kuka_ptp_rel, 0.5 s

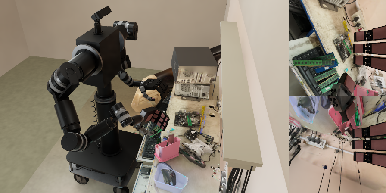R joints 138 -57 -123 -98 -84 -67 66, 535 -268 205, 18 14 -97, 65 73 22, 46, tips -24 92 161, -33 140 167, -34 160 142, -32 179 115. L joints 88 88 133 91 127 -29 65, 405 117 165, 37 -87 -32, -93 -37 -6, 50, tips -21 -99 157, -27 -151 165, -33 -170 139, -32 -189 112. Camera 864 -1477 1323, -28 78 -56, 94 34 0

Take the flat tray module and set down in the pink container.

R: PTP_REL {A1 1.23, A2 12.12, A3 5.98, A4 -1.36, A5 13.02, A6 -5.50, A7 -2.92}
R: GRIP(46.0)
L: GRIP(50.1)
